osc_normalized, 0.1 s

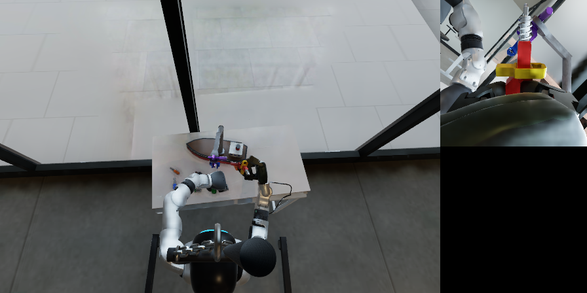R 333 -108 243, 8 97 25, 70 -23 68, 16, tips -28 74 131, -23 91 128, -57 44 58. L 287 -2 35, -24 15 -96, -3 -99 -14, 32, tips 24 57 122, 24 93 126, 50 34 46. Camera 26 -8 1100, 42 -2 -91, -2 -100 1

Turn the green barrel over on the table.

[0.000, 0.000, 0.000, 0.000, 0.000, 0.000, 1.00, 0.000, 0.000, 0.000, 0.000, 0.000, 0.000, 0.000, 0.000, 0.000, -0.001, 0.001, -0.018, 0.000, 0.000, 0.000, 0.16, 0.000, 0.000, 0.000, 0.000, 0.000, 0.000, 0.000, 0.000, 0.000]
